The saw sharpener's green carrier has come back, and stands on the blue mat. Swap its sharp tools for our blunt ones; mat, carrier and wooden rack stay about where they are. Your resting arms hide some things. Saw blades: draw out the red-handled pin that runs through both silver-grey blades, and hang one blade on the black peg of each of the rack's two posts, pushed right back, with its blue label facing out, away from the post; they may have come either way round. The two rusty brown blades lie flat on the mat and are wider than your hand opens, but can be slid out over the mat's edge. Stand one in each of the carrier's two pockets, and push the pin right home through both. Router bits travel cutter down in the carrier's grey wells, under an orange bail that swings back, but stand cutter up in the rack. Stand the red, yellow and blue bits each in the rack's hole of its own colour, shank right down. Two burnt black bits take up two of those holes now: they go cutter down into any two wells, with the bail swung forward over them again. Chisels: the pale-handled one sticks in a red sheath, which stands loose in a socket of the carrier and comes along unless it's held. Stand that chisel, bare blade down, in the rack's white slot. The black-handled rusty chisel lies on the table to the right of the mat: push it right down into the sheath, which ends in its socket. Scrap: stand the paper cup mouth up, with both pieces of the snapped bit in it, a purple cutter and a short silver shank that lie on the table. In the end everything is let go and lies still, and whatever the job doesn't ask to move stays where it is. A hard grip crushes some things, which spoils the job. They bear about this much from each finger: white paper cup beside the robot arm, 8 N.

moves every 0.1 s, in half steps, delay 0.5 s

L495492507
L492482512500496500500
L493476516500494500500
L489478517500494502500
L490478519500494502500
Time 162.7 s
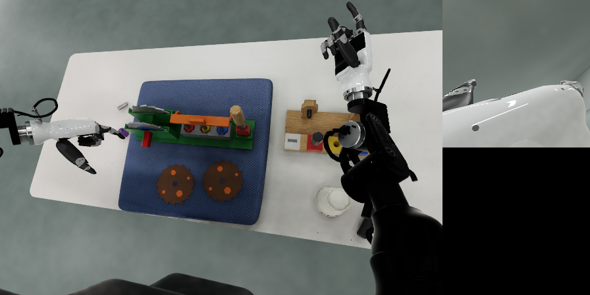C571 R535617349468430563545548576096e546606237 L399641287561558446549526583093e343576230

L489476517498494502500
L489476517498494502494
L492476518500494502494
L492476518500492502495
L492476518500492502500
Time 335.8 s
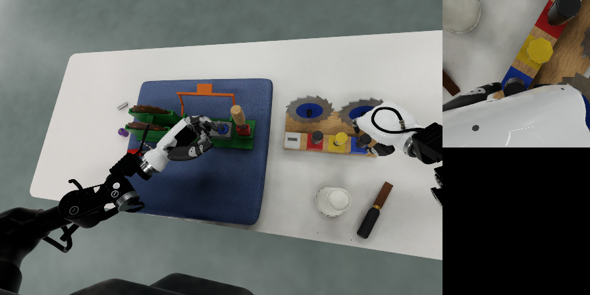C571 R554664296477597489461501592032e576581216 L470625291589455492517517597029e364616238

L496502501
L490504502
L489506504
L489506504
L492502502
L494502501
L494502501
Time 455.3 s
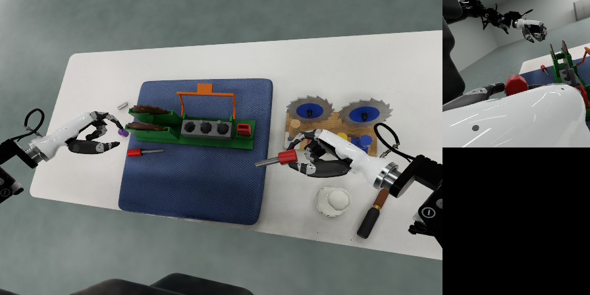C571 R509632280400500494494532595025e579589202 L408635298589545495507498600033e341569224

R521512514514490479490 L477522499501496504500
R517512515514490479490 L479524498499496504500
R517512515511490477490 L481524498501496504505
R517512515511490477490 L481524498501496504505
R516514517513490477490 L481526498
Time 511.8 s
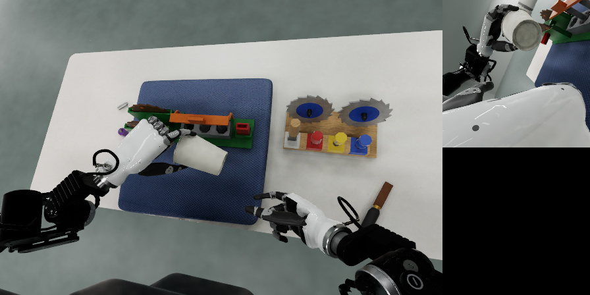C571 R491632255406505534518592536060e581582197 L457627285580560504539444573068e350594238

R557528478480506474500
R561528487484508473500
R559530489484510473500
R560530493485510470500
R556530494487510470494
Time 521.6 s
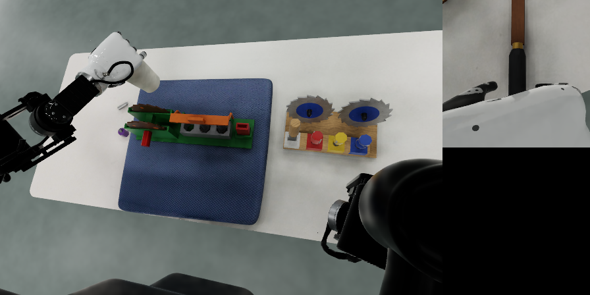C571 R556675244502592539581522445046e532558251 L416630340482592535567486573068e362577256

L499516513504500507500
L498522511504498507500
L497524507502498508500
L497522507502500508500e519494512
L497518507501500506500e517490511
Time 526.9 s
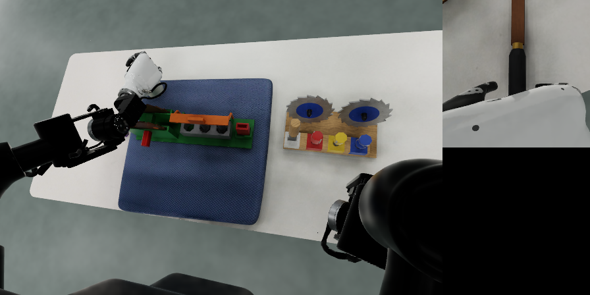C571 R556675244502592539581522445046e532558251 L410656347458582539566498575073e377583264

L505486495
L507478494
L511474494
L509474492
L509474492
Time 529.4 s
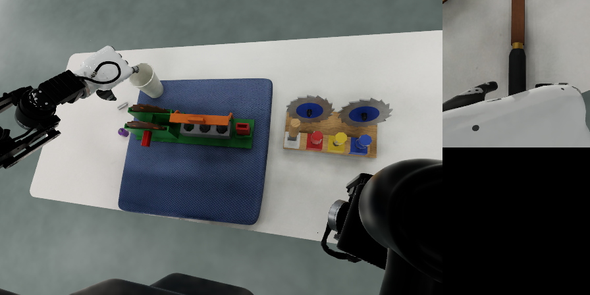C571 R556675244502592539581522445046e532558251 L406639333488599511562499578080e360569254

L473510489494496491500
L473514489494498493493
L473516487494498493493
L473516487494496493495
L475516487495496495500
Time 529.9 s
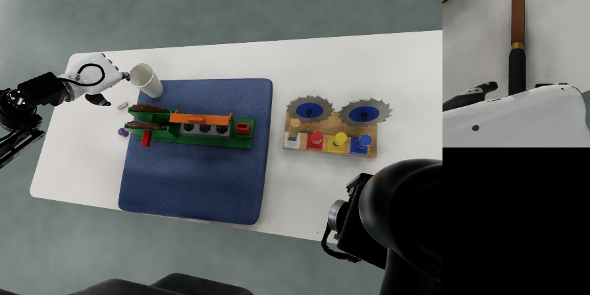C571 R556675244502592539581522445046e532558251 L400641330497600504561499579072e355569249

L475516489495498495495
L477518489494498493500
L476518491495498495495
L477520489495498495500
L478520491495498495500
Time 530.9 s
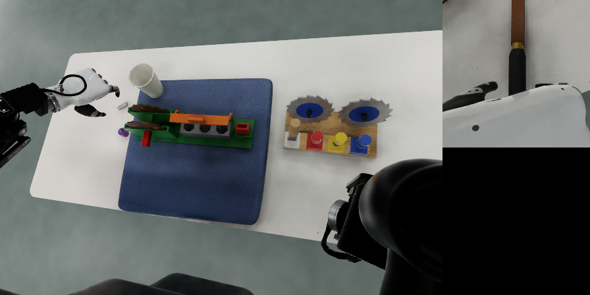C571 R556675244502592539581522445046e532558251 L390649324509599495559499580055e351571244

L483524489495498497500
L484524491
L486526491497498497500
L490526490497500495500
L488528490
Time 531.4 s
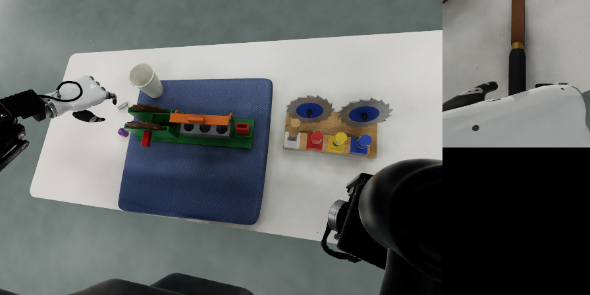C571 R556675244502592539581522445046e532558251 L386654322513599491559499581046e350573244

L488526492495498497500
L495516495
L495514497
L495518495
L495518495498500498500
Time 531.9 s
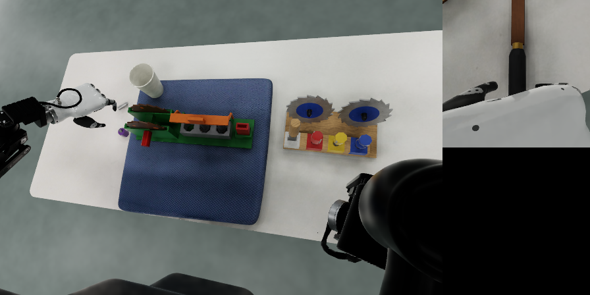C571 R556675244502592539581522445046e532558251 L383660320516598489558499581046e350575243

L495516497
L495516497
L497516495500500498500
L497514497
L497512497498498498500
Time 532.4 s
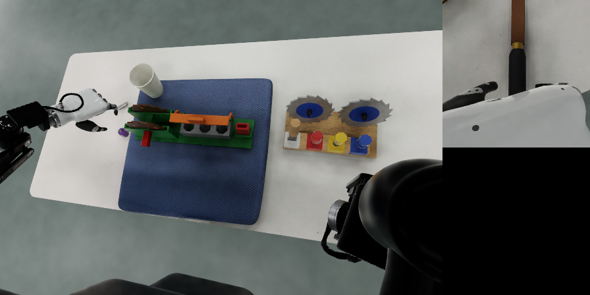C571 R556675244502592539581522445046e532558251 L381664318518598487557500582046e350577244

L500510498
L498510498
L498510498
L500508498
L500508498
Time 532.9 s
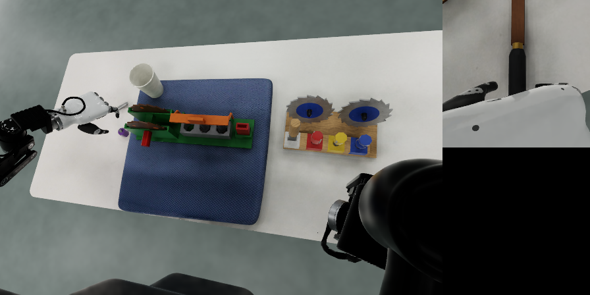C571 R556675244502592539581522445046e532558251 L380668318519597487557500582046e351579244

L500506498
L498506498500500498500
L498506500
L498508500
L502508500
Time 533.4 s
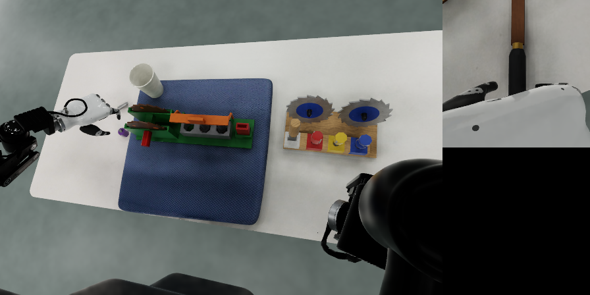C571 R556675244502592539581522445046e532558251 L380670317520597486557500582046e351581245

L502508498
L500508498498500498500
L498508500
L498506500
hold
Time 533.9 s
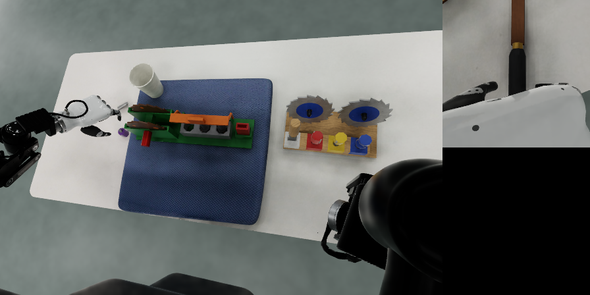C571 R556675244502592539581522445046e532558251 L379672317520597486557500582045e352582245

hold
hold
hold
R503512505
R506520507
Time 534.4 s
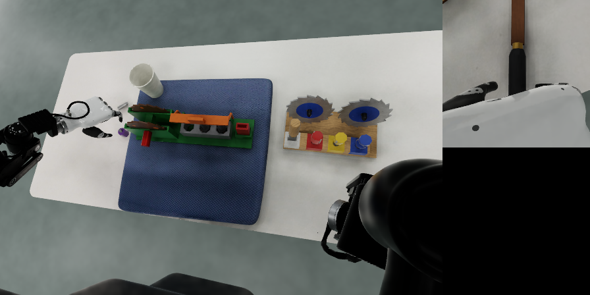C571 R556675244502592539581522445046e532558251 L379674317521597485557501582045e352583246

R503522505e475524509
R502514502e469516509
R502510502
R502512502
R500514502
R500514502
R500514502
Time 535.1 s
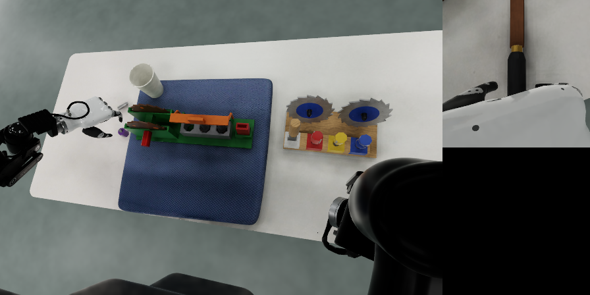C571 R557678246502592539580522445046e530561252 L379674317521597485557501582045e352583246

R498512502
R498506500498500500460
R500504498498500500460
R500502498500500500482
R500502498500500500482e490502502
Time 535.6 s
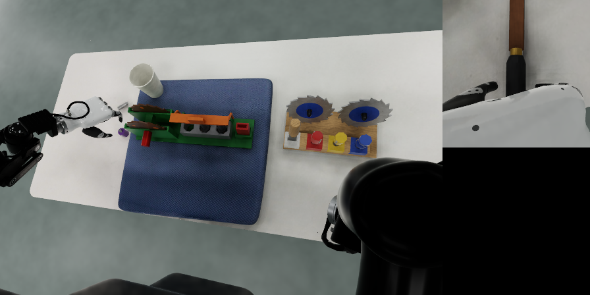C571 R557681247502592539581522445046e528564253 L379674317521597485557501582045e352583246

R499502496498500500482e490502502
R499500496
R499500496
R499502496
hold
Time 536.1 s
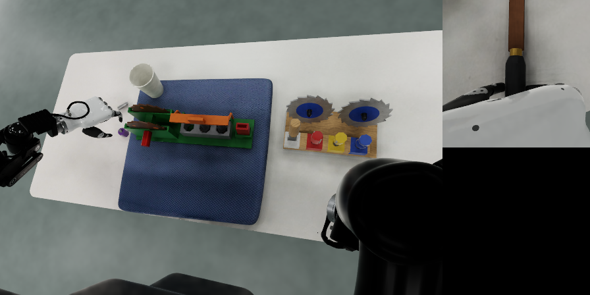C571 R557682247502592539581522445023e528565253 L379674317521597485557501582045e352583246

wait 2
R500480498
R500460498
R503448505
R504448507
R495462505505508513490
R487476505508516527490
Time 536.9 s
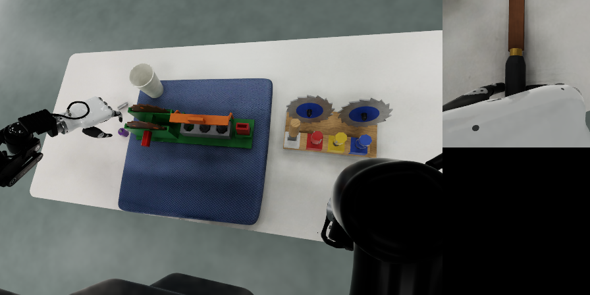C571 R557681247502592538581521445023e527564253 L379674317521597485557501582045e352583246

R484478503509522531490
R479476507509522533490
R474474512509522533490
R470472515509524531490
R465468520509524531490
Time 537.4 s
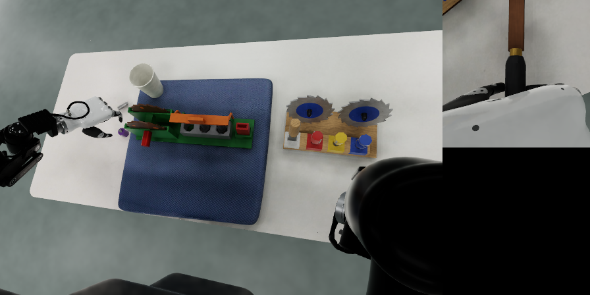C571 R555672246496592538577527442023e529553250 L379674317521597485557501582045e352583246

R462468523509524531490
R459466527508524529490
R458464532508526529490
R455462536509526531490
R453462537508526529490
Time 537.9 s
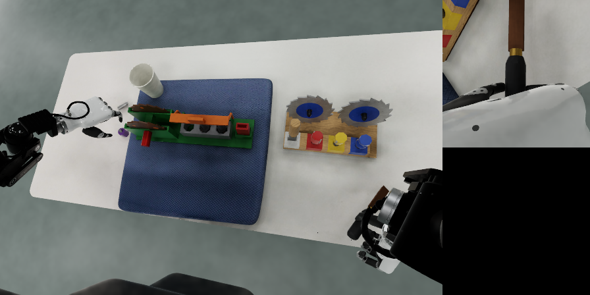C571 R547666247477586546552550431023e541545243 L379674317521597485557501582045e352583246

R451462539510526528490
R451460537510524528490e540496465
R453460537508524527490e541500464
R451460539506526527490
R451462539505526525490
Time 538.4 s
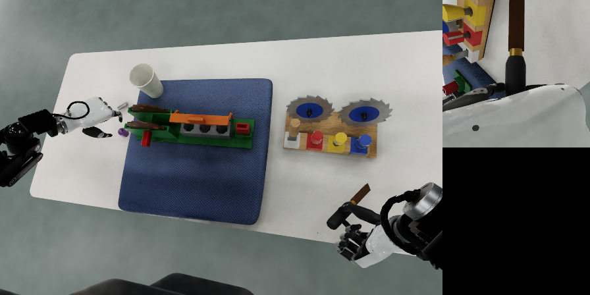C571 R534657253466575557516565425023e550541235 L379674317521597485557501582045e352583246

R453464537505526525490
R455464538505526525490e533514474
R455466540505526523490e535518474
R456466542505528523490
R455466540505526523490
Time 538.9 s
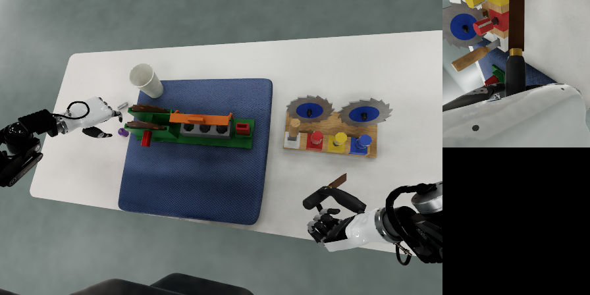C571 R522648261463563568486569429023e557540229 L379674317521597485557501582045e352583246

R458466542505528523490
R458468542505528523490e521526493
R458470542503528524490e523534495
R460470543504530526490
R460472543503530524490
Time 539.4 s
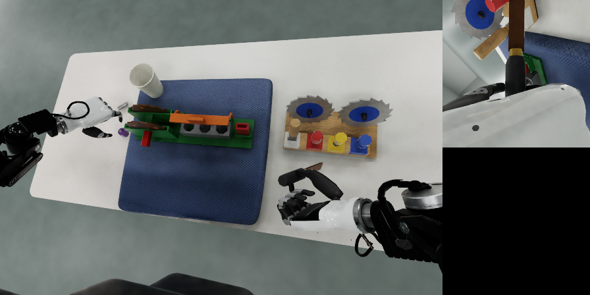C571 R509639271468552579455565439023e563543225 L379674317521597485557501582045e352583246

R460476541501530524490
R461478539503530524490e537586492
R467482538501532524490
R475486538499534525490
R473490536499532525490
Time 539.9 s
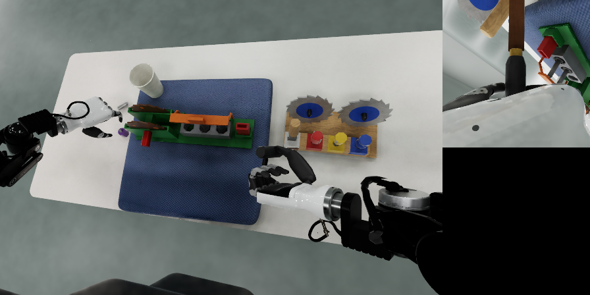C571 R498631283480543588427553457023e566551226 L379674317521597485557501582045e352583246

R472494533497530523490
R472496531497530523490e479586515
R483500518499518515490
R485502514499518513490
R491498524501524514490
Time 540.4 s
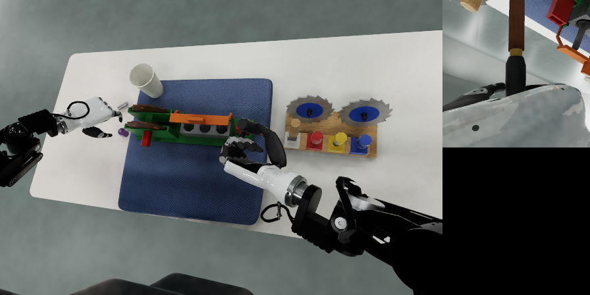C571 R489624294497538593408536483023e571570226 L379674317521597485557501582045e352583246

R485500516499518513490e476564501
R489502515499518513490e476572493
R493508514497520515490
R492506512499518513490
R494502510500512508490
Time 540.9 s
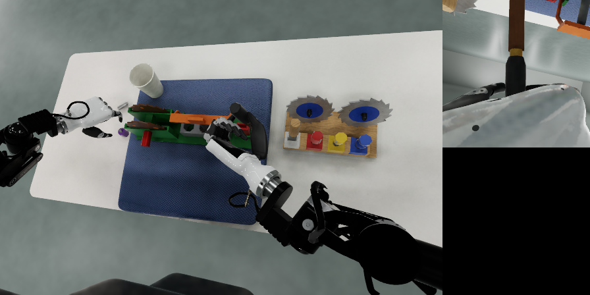C571 R484623301512539591402520504023e567587229 L379674317521597485557501582045e352583246

R495506507498514511490e470554486
R498508511499520513490e461568482
R496516509495522515490
R495508505498512509490
Re489514496
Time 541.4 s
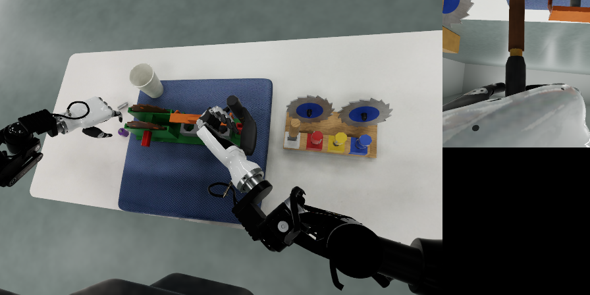C571 R482624304522541589402509520023e559601230 L379674317521597485557501582045e352583246

hold
hold
hold
hold
R500504500
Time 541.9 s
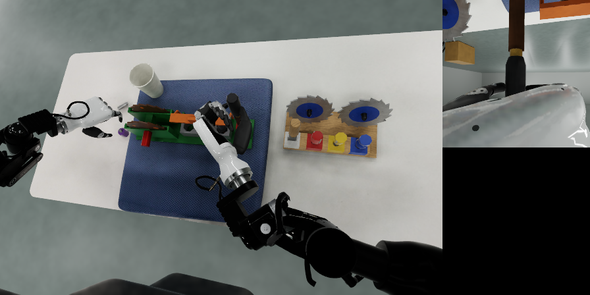C571 R481625306530544585405501533023e553611228 L379674317521597485557501582045e352583246

R497508497502500500490
R497512497
R498518498e492522483
R500512500e492522483
R500514498
R500512500
R500510500
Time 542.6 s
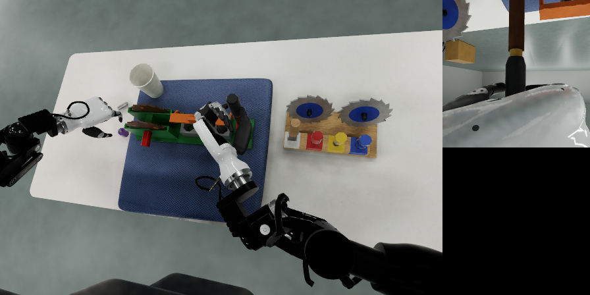C571 R481626306530543585406500533023e552612227 L379674317521597485557501582045e352583246

R500506498
hold
hold
hold
R500514498
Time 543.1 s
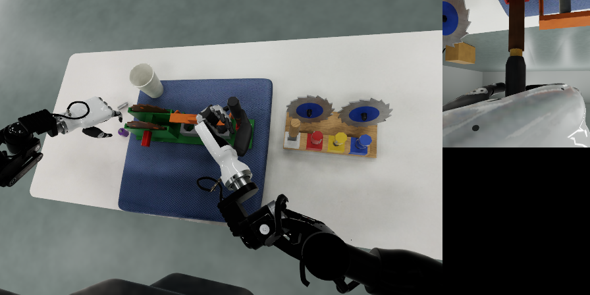C571 R481629306530543585406500533023e551615224 L379674317521597485557501582045e352583246

R500526498
R500530500
R500524500
R500520500
R500514498
R500512498
R500512500
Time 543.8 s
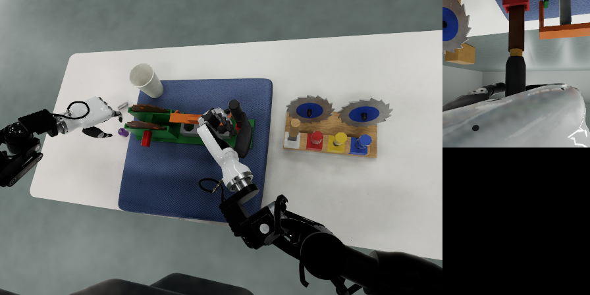C571 R481632306530543585406500533023e550616223 L379674317521597485557501582045e352583246

R500516500
R500516500
R500514500
R502508498
R502506498
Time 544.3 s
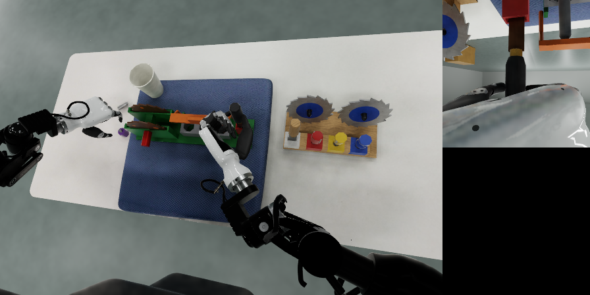C571 R481636306530543585406500533023e550618222 L379674317521597485557501582045e352583246

R500506498
R500506498
R500506498
R500506498
R502506498
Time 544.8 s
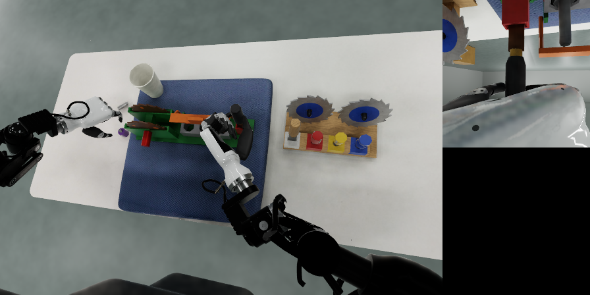C571 R481638306530543585406500533023e549619221 L379674317521597485557501582045e352583246

R502506500
R500504500
R500504500
R502504500
R502504500
R502504500
R500504500500500498526
R500504498500500498526
R502504500498500498516
R500492502502500502505
R500488500
R499490496
R492484473
R484476454
R508478453500500500505
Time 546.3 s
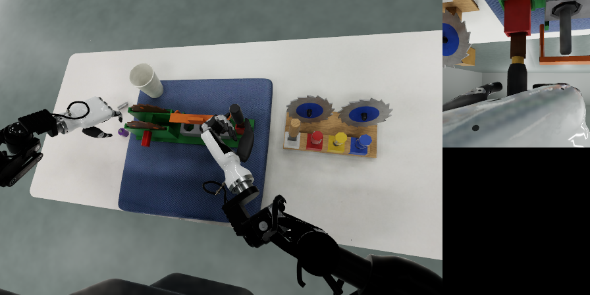C571 R481640306530544585406502533038e549619221 L379674317521597485557501582045e352583246

R539482461500500500505
R558486465500500498508
R558484467500500500507e553482450
R561484470500500500509e550480446
R564486472500502500508
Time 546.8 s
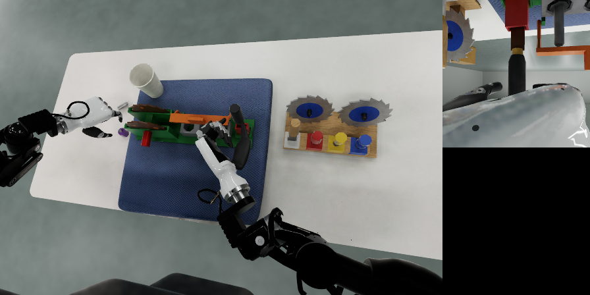C571 R479635300530543585406501533038e551618220 L379674317521597485557501582045e352583246

R566486474500502498510
R560486475500500498508
R540490485500500498505
R532492487
R530488487
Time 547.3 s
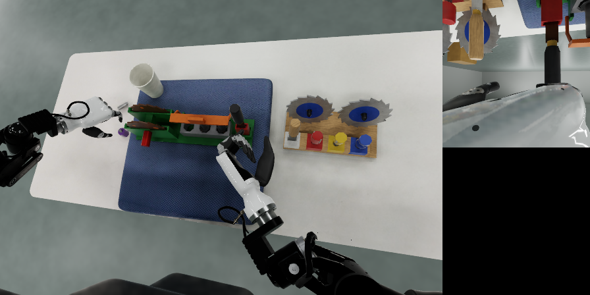C571 R492631291529543585405500532047e562614210 L379674317521597485557501582045e352583246

R530490487
R526490488e512486469
R517494492e505496474
R501496496
R491494498
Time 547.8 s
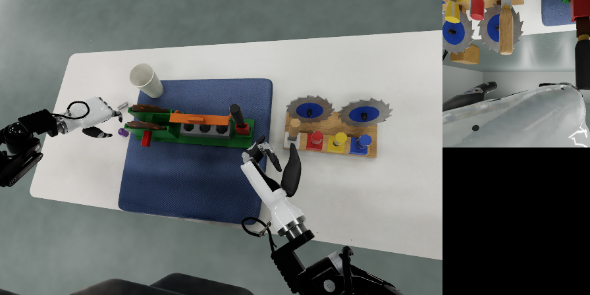C571 R504628286530544585405501533053e571606201 L379674317521597485557501582045e352583246

R485492497
R483492497
R483490497
R485490497
R489494498
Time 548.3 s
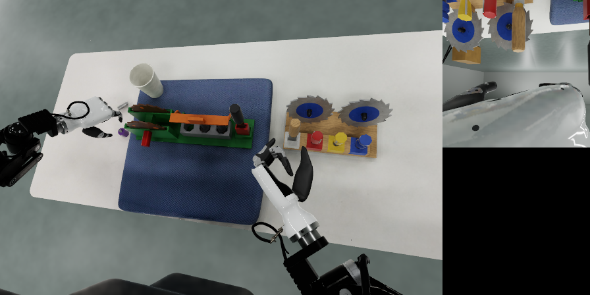C571 R508627284530544585406502533053e574603196 L379674317521597485557501582045e352583246

R494496501
R496496501
hold
hold
hold
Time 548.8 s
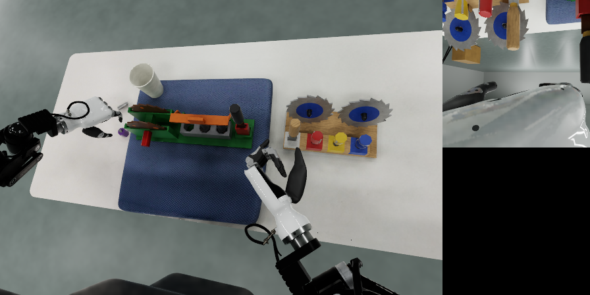C571 R505626283530544585406502533053e572605197 L379674317521597485557501582045e352583246

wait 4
L504504499
L506510499
L505512497
L503512497
L502510500
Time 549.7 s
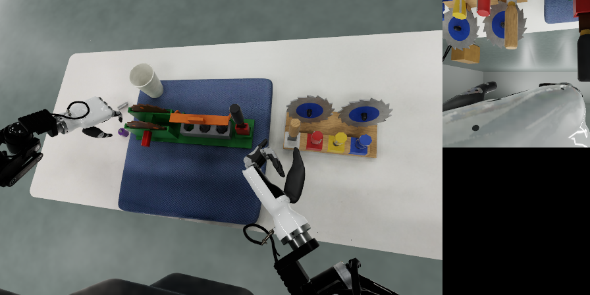C571 R504625284530543585406501533053e572605198 L379674317521597485557501582045e352583246

L504510499
L502508498
L502508498
L500510498
L502510498
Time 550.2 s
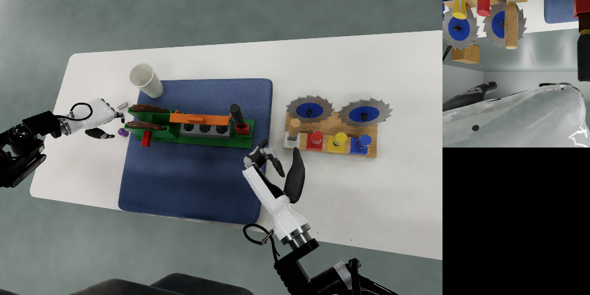C571 R504625284530543585406501533053e572606198 L380676316521597485557501582045e353584246

L502510498
L502508500
L500508500
L500508500
L500508498
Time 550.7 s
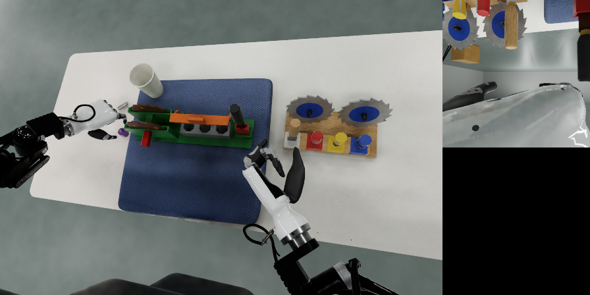C571 R504625284530543585406501533053e572606198 L381678316521597485557500582045e353585247

L502508498
L502508498
L500506500500500500460
L498504500500498500460
L500502500500500500482
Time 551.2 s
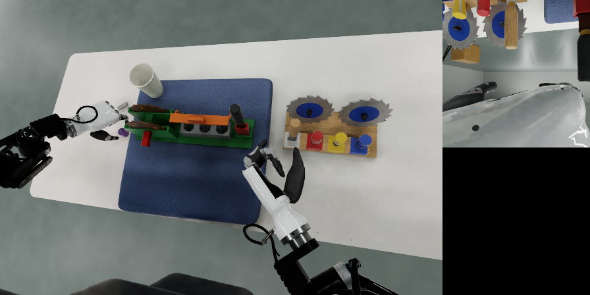C571 R504625284530543585406501533053e572606198 L381679316521597485557501582045e354586247

L500502498500500500482
L500502498500500500482
hold
L500490498
L500480498
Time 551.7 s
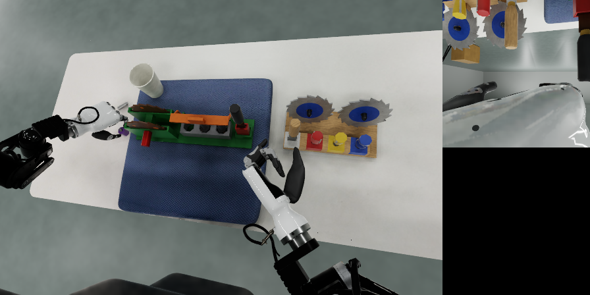C571 R504625284530543585406501533053e572606198 L381680316521597485557500582022e354587247

L498472502
L497472503
L497472503
L497470505
L497470505
